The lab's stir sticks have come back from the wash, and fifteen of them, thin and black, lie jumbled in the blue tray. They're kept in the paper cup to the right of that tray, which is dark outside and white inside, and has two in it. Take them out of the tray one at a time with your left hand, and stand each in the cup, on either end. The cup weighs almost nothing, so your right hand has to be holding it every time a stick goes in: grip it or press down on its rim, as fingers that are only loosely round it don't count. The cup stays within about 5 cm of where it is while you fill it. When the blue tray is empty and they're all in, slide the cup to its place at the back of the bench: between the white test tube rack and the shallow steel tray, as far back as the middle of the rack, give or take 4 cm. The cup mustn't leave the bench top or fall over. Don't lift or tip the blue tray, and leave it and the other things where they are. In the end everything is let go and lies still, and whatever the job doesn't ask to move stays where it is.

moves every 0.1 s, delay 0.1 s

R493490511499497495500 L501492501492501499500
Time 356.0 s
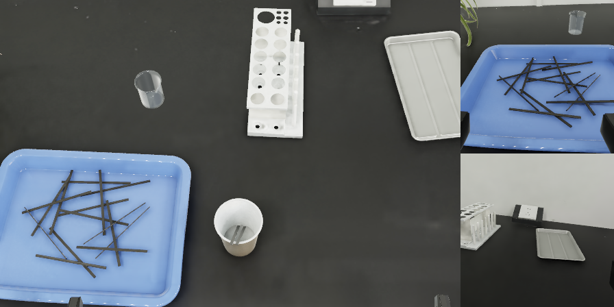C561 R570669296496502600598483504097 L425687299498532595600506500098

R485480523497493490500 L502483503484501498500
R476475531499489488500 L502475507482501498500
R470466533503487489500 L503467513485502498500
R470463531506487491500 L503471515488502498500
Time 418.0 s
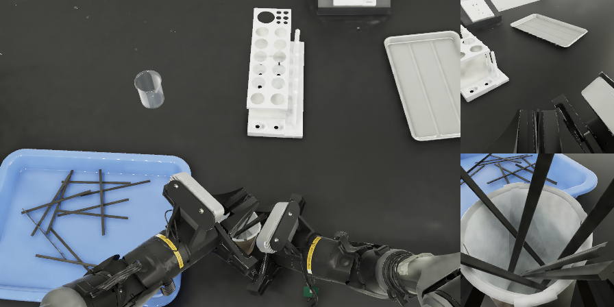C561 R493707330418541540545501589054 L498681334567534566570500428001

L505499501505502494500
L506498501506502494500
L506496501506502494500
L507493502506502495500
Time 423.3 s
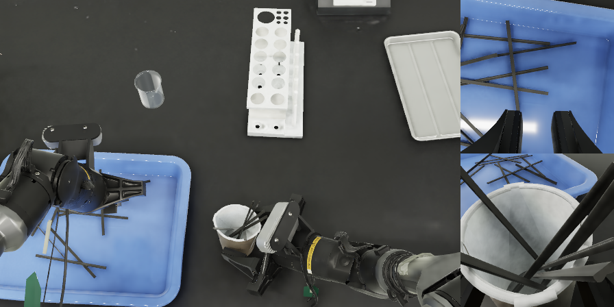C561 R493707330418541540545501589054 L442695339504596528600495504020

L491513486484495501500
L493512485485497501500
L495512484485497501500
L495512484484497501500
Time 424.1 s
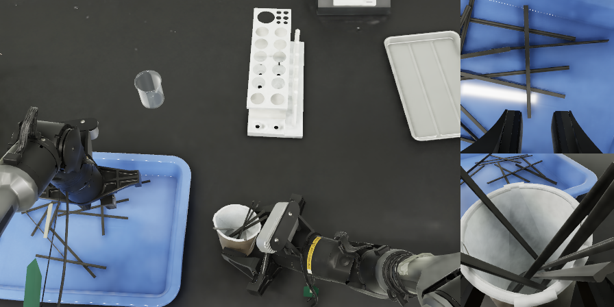C561 R493707330418541540545501589054 L439702341501600509599498512020

L497504482489499501500
L498501481490499501500
L498501481491499500500
L498501481491499500500
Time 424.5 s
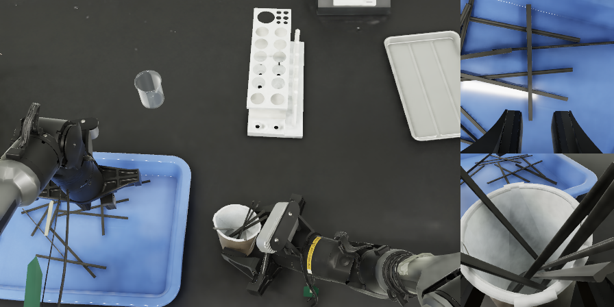C561 R493707330418541540545501589054 L438703341501600508599498513020

L498501481491500501500
L499501483492500501500
L499500486493500501500
L499500491496500500500
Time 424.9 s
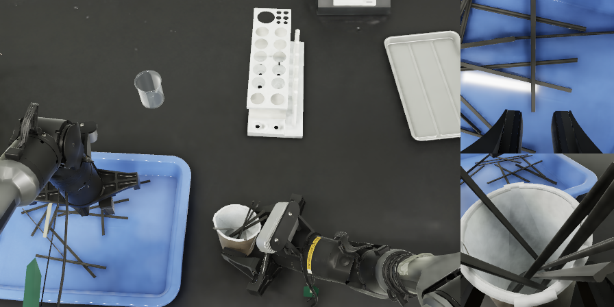C561 R493707330418541540545501589054 L438703338501600503599499514020

L500500495
L500500498
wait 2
L500515499
L499530499
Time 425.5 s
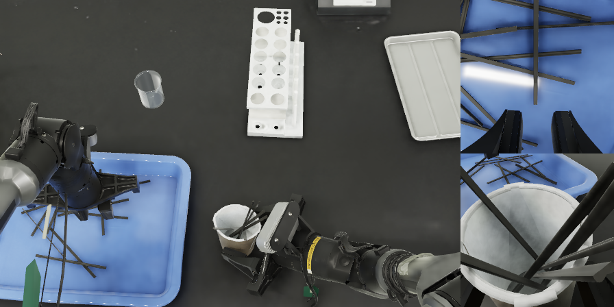C561 R493707330418541540545501589054 L438703336501600500599499514020

L499529499
L499529502
L499526502
L499523502
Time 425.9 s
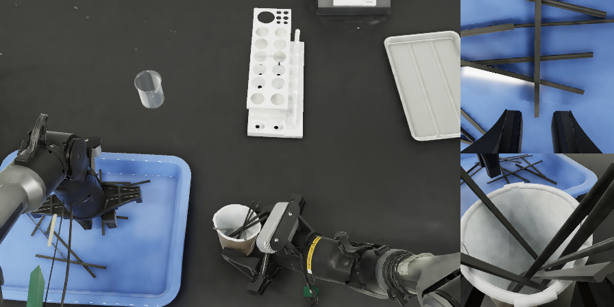C561 R493707330418541540545501589054 L438712335501600499599499514020

L500518502
L500511502500500500495
L500507501500500500495
L500505501500501500495
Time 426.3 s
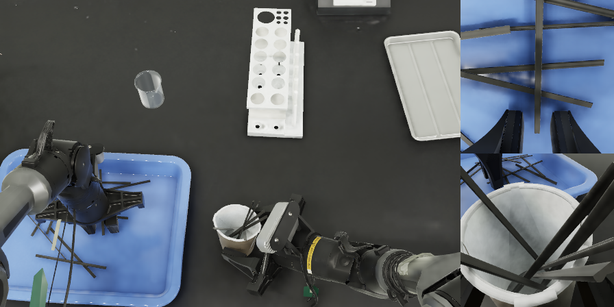C561 R493707330418541540545501589054 L438716336501600499599499514016

L500504501500501500495
L500504501500501500495
L500503501500501500495
L500502501501500500495
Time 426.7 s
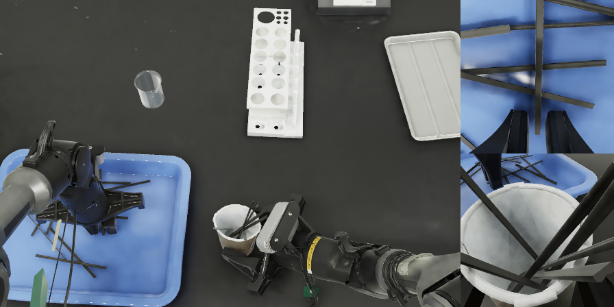C561 R493707330418541540545501589054 L437716336501600499599500514008

L500503501501500500495
L500502501
L500502500
L500502500
